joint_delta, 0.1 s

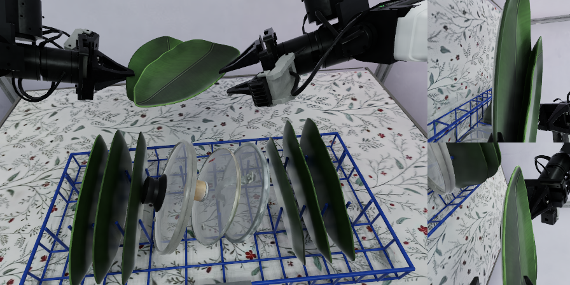R joints 26 116 96 -16 -50 -105, 423 -51 230, 13 91 -38, 30 33 90, 35. L joints -14 121 99 -16 50 -53, 500 142 206, 30 -87 -39, 2 -40 92, 2. Camera 37 -11 486, 69 -1 -73, -6 -100 -3

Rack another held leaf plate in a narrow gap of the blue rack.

R502509512517519505501 L500500500500500500498
